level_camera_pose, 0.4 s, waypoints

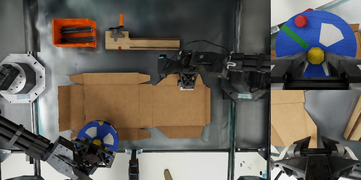R 206 838 34, 0 98 -17, 0 17 98, 45. L -134 725 -225, 0 100 1, -93 -1 37, 30. Camera 864, 1 100 -3, 100 -1 0
R552709259500598483500517598045 L466681194500600501407499537030

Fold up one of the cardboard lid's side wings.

R552711258500598483499517598046 L466681194500600501407499537000
